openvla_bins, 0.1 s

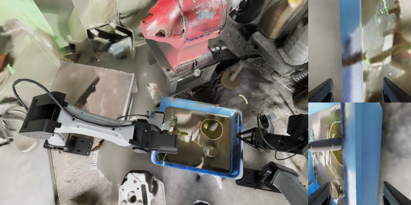R 352 140 734, -68 -1 73, 67 40 63, 55. L 14 135 747, 23 5 97, 97 8 -23, 55. Camera 806, 0 -40 -91

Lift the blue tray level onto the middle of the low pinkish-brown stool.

126 128 129 128 128 128 123 128 128 130 127 127 128 121
